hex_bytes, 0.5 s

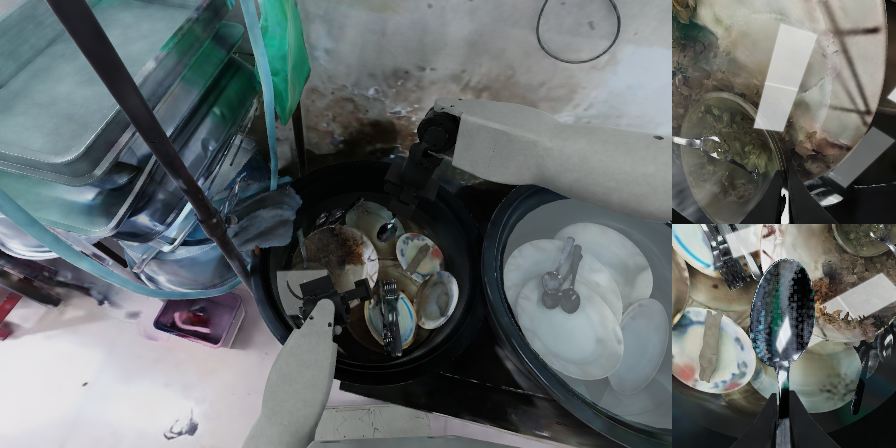R 133 605 377, -21 96 -20, -90 -10 43, 8. L -34 737 223, -9 92 38, 31 38 -87, 4. Base. Head -3 60. Camera 1508, 0 87 49, 100 0 0

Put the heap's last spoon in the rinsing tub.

7ED77A7587FF7EF92EFD0800800800800800800F91800800800800800
